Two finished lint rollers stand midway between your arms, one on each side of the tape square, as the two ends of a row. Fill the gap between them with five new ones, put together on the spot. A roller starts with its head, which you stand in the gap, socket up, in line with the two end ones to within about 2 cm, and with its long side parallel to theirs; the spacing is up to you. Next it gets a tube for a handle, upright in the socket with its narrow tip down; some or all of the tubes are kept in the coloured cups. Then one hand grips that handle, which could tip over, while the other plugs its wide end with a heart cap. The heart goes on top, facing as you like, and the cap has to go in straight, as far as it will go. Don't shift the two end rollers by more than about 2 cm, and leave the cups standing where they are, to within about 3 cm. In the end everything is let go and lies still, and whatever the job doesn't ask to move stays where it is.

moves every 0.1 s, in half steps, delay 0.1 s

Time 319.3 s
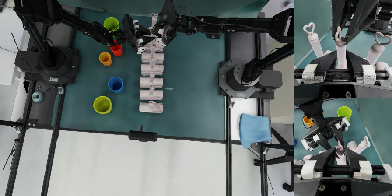C579 R510683363425559531538500593019 L513694362596518522522500403018

R506500496515500535490
R506502498515502535490
R504500498508502521490
R504500498505500510490
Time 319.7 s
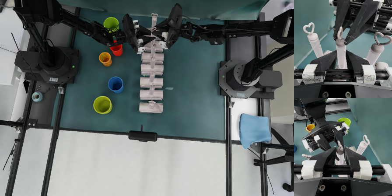C579 R511683363416541535538500593019 L513694362596518522522500403018

R502500498
R502502496
hold
hold
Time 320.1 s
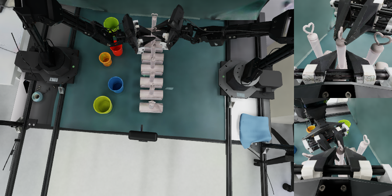C579 R511683363415540535538500593019 L513694361596518522522500402018

hold
hold
hold
hold
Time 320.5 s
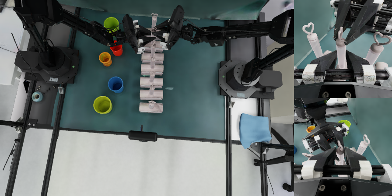C579 R511683363415540535538500593019 L513694361596518522522500402018

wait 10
R500500500500500500517
R500500500500500500517
R500500500500500500514
R496498496
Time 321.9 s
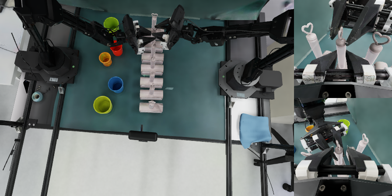C579 R512684363416541535538500592035 L514694361596518521522500402018

R492490497 L498502504
R494490498
R494490500
R496492500
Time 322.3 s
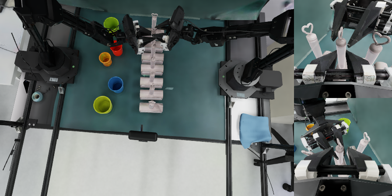C579 R512684363416541535538499593035 L514694361596518521522500402018

R496492502
R498494502
R498494502
R496494500
R498496500
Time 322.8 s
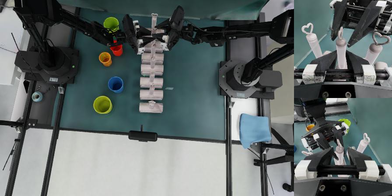C579 R511683363415540535538499593035 L514694361596518521522500402018

hold
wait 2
L500498502500500500524
L500500500500500500524
L500500502500500500519
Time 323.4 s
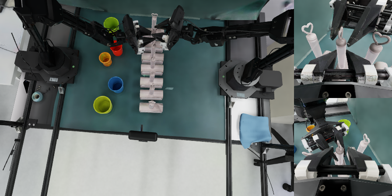C579 R511683363415540535538499593035 L514694361596518521522500402037

hold
hold
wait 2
R521496492 L471490494
R543492483 L445482486
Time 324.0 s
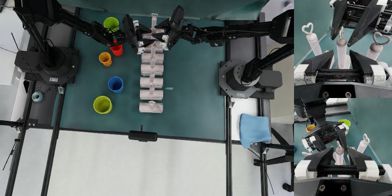C579 R512683363415540535538499593035 L513693361596518521522500402040

R560494475 L424474482
R545500483 L441484486
R547504480 L441486486
R554506476 L431484485
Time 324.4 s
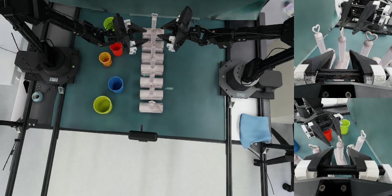C579 R519680360415539535538500592035 L503689359596517521522500402040

R562506473498500496500 L424482482
R547510480 L441490486
R541512483 L449496488
R539514485496500496500 L453498490
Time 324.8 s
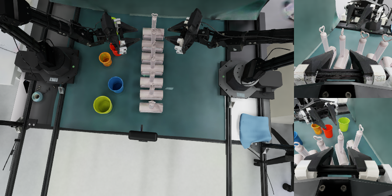C579 R527679356415538535538500592035 L493684357596516521522500402040

R535514485 L457500489
R531516490 L463504491
R527516492 L467506492
R524516494 L471510492
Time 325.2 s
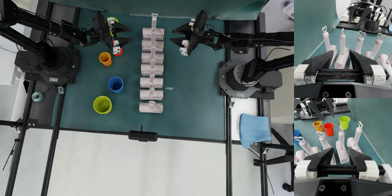C579 R531678354414538535538501593035 L487681355596516521522500402040

R522516494 L477510494
R522518494496502496500 L477514494498500506500
R522518494 L477512494
R520520494498502494500 L479512494
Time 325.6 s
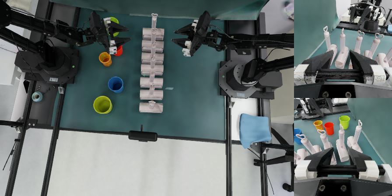C579 R534678353414538535538501592035 L484680355596516521522500402040

R516520495498502494500 L486514495
R510518497 L490518497498500506500
R508520497 L494520494498502506500
R508520497 L494520496
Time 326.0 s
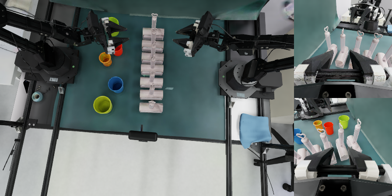C579 R535678353415538535539502592035 L483679354596515521522500402040

R508518497 L494518498
R508520497 L494518498
R504514498 L496516498
R502510500 L498514498
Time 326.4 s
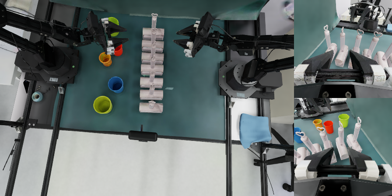C579 R535679353415539535539502592035 L482680354596517521521499402040

R502510498 L498508500
R500504500 L500506498
hold
hold
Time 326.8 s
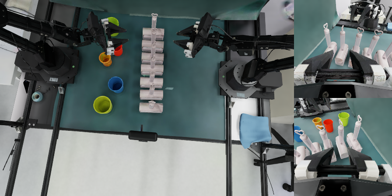C579 R536680353415540535539502592035 L482681354596518521521499402040

hold
hold
hold
hold
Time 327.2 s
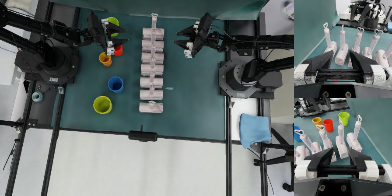C579 R536680353415540535539502592035 L482681354596518521521499402040

hold
hold
hold
hold
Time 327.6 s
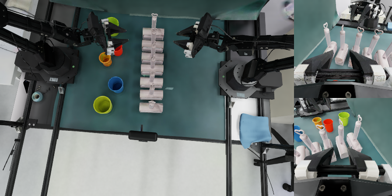C579 R536680353415540535539501592035 L482681354596518521521499402040

hold
hold
hold
hold
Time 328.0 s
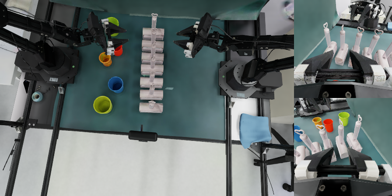C579 R536680353415540535539501592035 L482681354596518521521499402040

done
